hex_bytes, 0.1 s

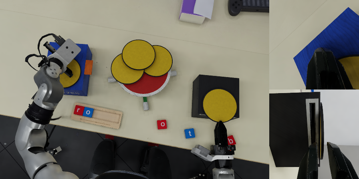R 268 755 70, 0 0 100, 1 -100 0, 15. L -229 736 313, 5 67 74, 67 52 -52, 0. Camera 846, 0 97 24, 100 0 0

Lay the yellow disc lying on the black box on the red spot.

800800800800800800D69800800800800800800FFF
